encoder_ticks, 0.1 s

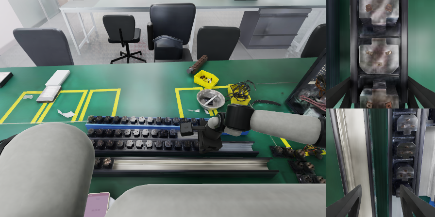R joints -35 52 -66 -126 -7 57 -48, 391 -91 125, 3 19 -98, 100 -4 3, 49. L joints 5 64 4 -66 -6 -41 -77, 350 479 48, -1 -43 -90, -100 1 1, 62. Torso joints 698. Base. Camera 62 60 670, 70 0 -72, 0 -100 0
1645,2637,1300,620,1964,2701,1507,49,2109,2781,2090,1292,1981,1579,1172,62,698,0,0,2048

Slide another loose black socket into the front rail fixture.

1647,2699,1319,617,1975,2639,1502,50,2111,2784,2091,1288,1986,1579,1173,21,698,0,0,2048
